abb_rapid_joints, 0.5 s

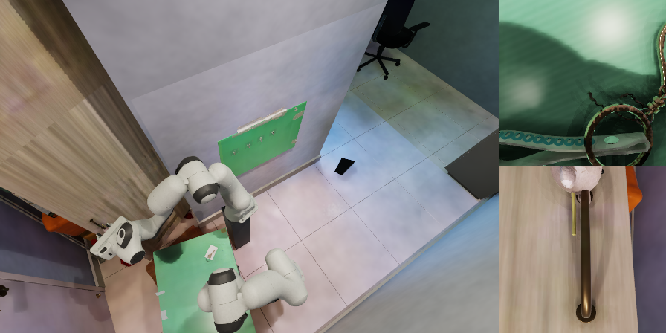R joints 7 13 -8 -116 -93 123 -9, 650 -384 459, 44 -86 -27, 89 46 -1, 44. L joints -3 43 -23 -153 -31 190 1, 278 97 32, -15 -14 -98, 81 -59 -4, 67. Camera 210 282 1671, -26 -43 -86, -86 52 0
T_ROB_R: MoveAbsJ [6.7,12.8,-7.6,-115.9,-93.0,122.5,-9.3], vmax, fine, tool0;
T_ROB_R: g_MoveTo 44.1;
T_ROB_L: MoveAbsJ [-2.6,43.0,-23.0,-153.1,-31.4,189.9,0.9], vmax, fine, tool0;
T_ROB_L: g_MoveTo 67.1;

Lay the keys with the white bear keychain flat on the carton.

T_ROB_R: MoveAbsJ [6.7,13.1,-7.6,-115.5,-93.0,122.5,-9.3], vmax, fine, tool0;
T_ROB_L: MoveAbsJ [-2.7,42.8,-22.8,-152.9,-31.2,189.0,1.2], vmax, fine, tool0;
T_ROB_L: g_MoveTo 31.6;
